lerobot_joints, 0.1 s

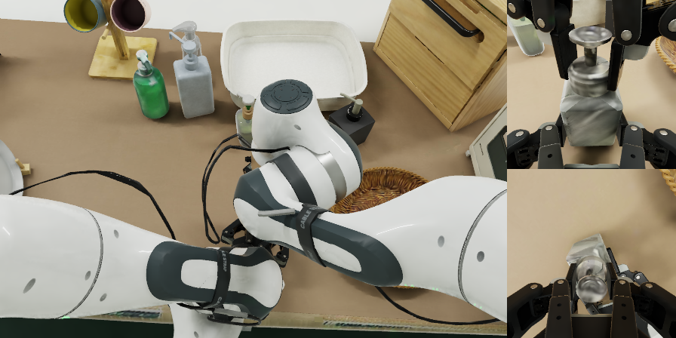R joints -17 -6 58 -132 7 128 80, 371 -48 87, 1 -2 -100, -68 -73 0, 36. L joints -30 6 -34 -146 125 133 -152, 364 -45 29, 85 -32 -42, -36 -93 0, 49. Camera -3 1 851, 52 -1 -86, 4 -100 4
{"right_j1.pos": -17.4, "right_j2.pos": -6.4, "right_j3.pos": 58.0, "right_j4.pos": -131.9, "right_j5.pos": 6.6, "right_j6.pos": 127.9, "right_j7.pos": 80.3, "right_grip.pos": 41, "left_j1.pos": -29.8, "left_j2.pos": 5.7, "left_j3.pos": -33.9, "left_j4.pos": -146.1, "left_j5.pos": 125.2, "left_j6.pos": 133.5, "left_j7.pos": -152.0, "left_grip.pos": 56}

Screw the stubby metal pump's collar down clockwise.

{"right_j1.pos": -17.9, "right_j2.pos": -6.7, "right_j3.pos": 58.5, "right_j4.pos": -132.1, "right_j5.pos": 7.5, "right_j6.pos": 127.9, "right_j7.pos": 87.1, "right_grip.pos": 0, "left_j1.pos": -30.1, "left_j2.pos": 5.8, "left_j3.pos": -34.1, "left_j4.pos": -146.1, "left_j5.pos": 124.8, "left_j6.pos": 133.2, "left_j7.pos": -151.9, "left_grip.pos": 11}
